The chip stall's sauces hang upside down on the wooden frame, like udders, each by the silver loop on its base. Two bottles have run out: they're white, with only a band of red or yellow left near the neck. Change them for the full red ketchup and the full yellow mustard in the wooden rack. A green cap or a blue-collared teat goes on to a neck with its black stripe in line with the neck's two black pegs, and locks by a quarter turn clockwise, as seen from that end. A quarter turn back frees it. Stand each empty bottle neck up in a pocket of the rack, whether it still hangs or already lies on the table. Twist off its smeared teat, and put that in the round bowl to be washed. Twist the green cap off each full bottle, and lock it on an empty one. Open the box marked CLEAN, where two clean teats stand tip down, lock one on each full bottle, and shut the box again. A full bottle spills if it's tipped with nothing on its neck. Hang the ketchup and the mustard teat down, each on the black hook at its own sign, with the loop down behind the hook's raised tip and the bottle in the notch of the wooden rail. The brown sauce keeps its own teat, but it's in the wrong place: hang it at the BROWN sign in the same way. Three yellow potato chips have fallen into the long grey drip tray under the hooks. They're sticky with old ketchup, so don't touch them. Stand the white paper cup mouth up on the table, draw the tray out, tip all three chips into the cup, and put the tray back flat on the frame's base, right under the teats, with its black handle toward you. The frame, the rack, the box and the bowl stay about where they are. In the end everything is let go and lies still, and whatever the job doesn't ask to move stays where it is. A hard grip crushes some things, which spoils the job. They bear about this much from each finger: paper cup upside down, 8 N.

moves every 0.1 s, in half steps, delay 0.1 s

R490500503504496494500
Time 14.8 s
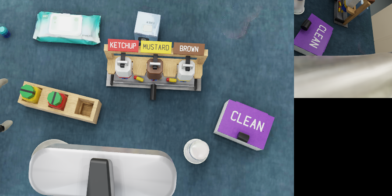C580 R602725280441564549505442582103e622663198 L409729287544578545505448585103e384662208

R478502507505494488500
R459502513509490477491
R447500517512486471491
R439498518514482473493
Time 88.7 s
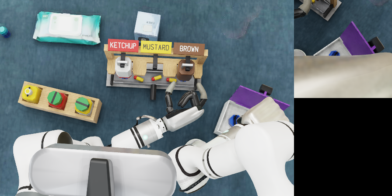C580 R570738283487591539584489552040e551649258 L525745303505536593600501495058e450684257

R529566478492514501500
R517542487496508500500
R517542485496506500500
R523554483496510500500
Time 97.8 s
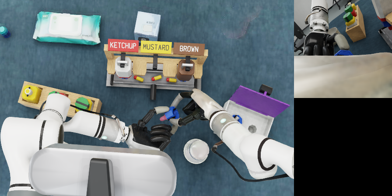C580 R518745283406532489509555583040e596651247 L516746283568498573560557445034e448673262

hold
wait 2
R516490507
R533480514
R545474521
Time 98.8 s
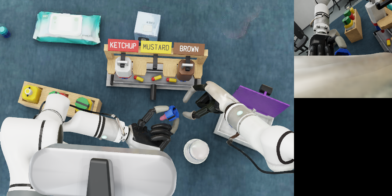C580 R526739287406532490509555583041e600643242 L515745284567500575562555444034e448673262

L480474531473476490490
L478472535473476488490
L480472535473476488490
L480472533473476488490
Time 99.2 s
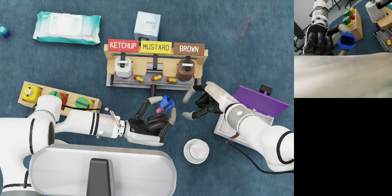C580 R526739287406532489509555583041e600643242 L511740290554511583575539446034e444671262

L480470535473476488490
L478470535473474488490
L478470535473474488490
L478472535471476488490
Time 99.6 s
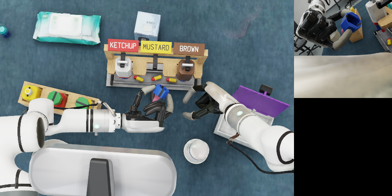C580 R526739287406532489509556583041e600643242 L507734297540525588586521455034e440667263

L480472535473476488490
L478472535473476488490
L478474533473476488490
L476476534475476488490
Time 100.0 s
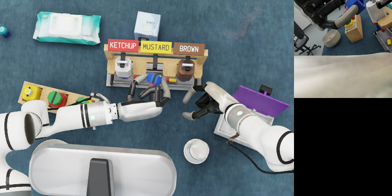C580 R526739287406532489509556583041e600643242 L503728304528541587595504468034e437661263

L476480534473476488490
L472482534475474486490
L472482532475474486490
L470488530475474486490
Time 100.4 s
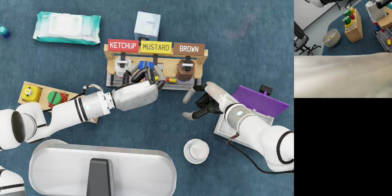C580 R526739287406532489509556583041e600643242 L498724311517555581598490486034e434656263

L468488532477474485490
L466492530475474484490
L464492530477472483490
L464496530477472483490
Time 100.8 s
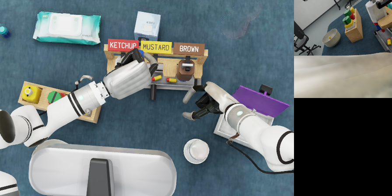C580 R526739287406532489509556583041e600643242 L491721317510568573597477508034e431653262

L464498528477474483490
L460498529479474483490
L460500527479472481490
L460504527479472481490
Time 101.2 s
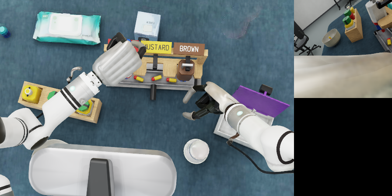C580 R526739287406532489509556583041e600643242 L484721323507578562590468530034e428650261

L459506525479472481490
L455508525479472481490
L455508525479472481490
L453510525481470481490
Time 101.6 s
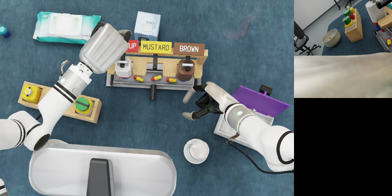C580 R526739287406532489509556583041e600643242 L476722328507586551576463553034e425649260

L455512523481470481490
L453516519481470481490
L453514521483472481490e479502491
L453516519483470481490
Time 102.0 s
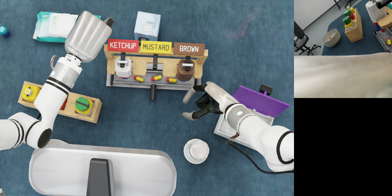C580 R526739287406532489509556583041e600643242 L467724333510591540557462572034e422649259

L451514517483470481490
L455516513485470479490
L455516511485468479490
L456518507485468479490
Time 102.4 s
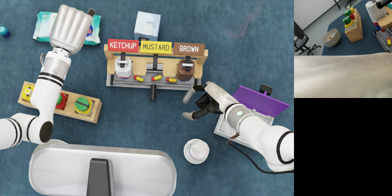C580 R526739287406532489509556583041e600643242 L457726337516593533534464587034e420649258

L456518505487470481490
L456518501489468481490
L458516499489466479490
L461518492489468479490
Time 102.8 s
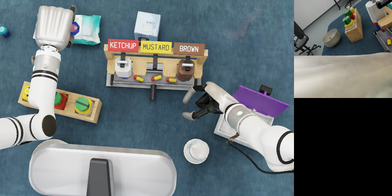C580 R526739287406532489509556583041e600643242 L448729338522593529508469595034e419649257

L461520488489468481490
L461520486491466481490
L463520482493466480490
L466522476495464482490
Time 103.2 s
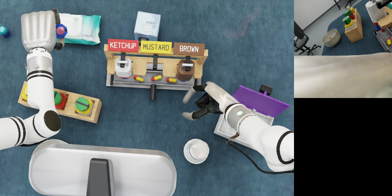C580 R526739287406532489509556583041e600643242 L439732336528591529481476595034e418650257

L466522472495464482490
L470522468495464482490
L466520464497464484490
L471522458499464486490
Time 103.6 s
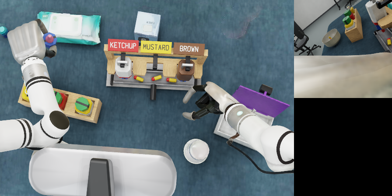C580 R526739287406532489509556583041e600643242 L432735331531588535454482587034e419653258

L471522454499464488490
L475522449501464488490
L473522448501462488490
L474524444499462488490
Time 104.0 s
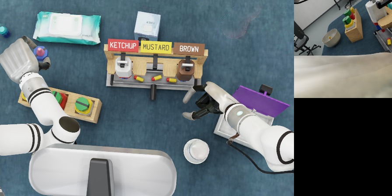C580 R526739287406532489509556583041e600643242 L426739322529585545431486571034e419659258

L475522446501462488490
L475522446501464488490
L477520449501466490490
L486514467500478494490
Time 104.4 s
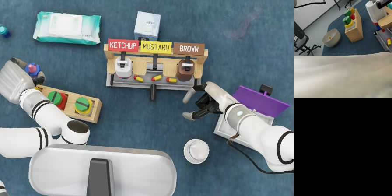C580 R526739287406532489509556583041e600643242 L420742311523582553413492549034e420665257

L488512473500482494490
L486510473502480494490
L488514471500482494490
L491510479500486496490
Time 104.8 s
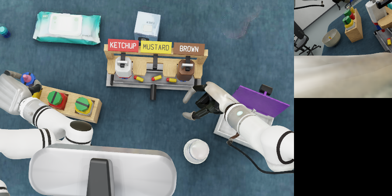C580 R526739287406532489509556583041e600643242 L417744306518580557407496536034e420668257

L493508484500490496490
L495508486500492496490
L495508486500492498490
L495508484500490498490
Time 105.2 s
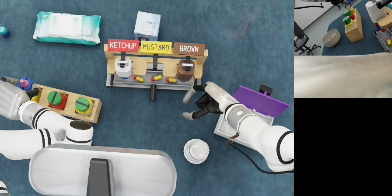C580 R526739287406532489509556583041e600643242 L415745303516579559404498529034e419670256

L495508484500490496490
L495508486500492496490e504492504
L497506492e506490506
hold
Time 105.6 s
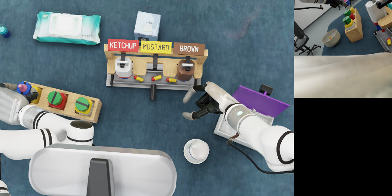C580 R526739287406532489509556583041e600643242 L414746300514579560403500523034e420670256

hold
hold
L502506498502500500490
L502510496506502502490
L502516496
